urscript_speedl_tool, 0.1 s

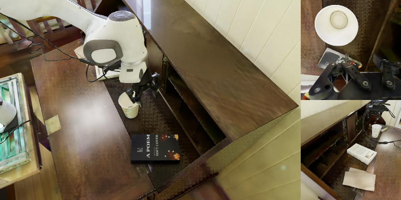R -9 647 425, 20 96 -17, 83 -8 56, 64. Camera 778, 0 84 55, 100 0 0

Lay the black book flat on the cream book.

speedl(in_tool([-0.095, -0.019, 0.165, 0.33, 0.00, 0.91]), a=5)
rq_move(69)
